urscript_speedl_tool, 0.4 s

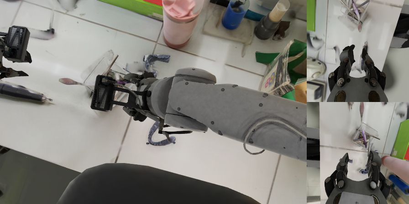R -54 852 183, -49 84 22, 18 -14 97, 58. L -302 855 249, 57 82 -7, -12 0 -99, 20. Camera 1004, 0 98 19, 100 0 0

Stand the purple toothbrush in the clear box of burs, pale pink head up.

speedl(in_tool([-0.007, -0.008, -0.014, -0.03, 0.01, 0.05]), a=5) # right
rq_move(131) # right
speedl(in_tool([0.000, 0.000, 0.000, 0.00, 0.00, 0.00]), a=5) # left
rq_move(212) # left
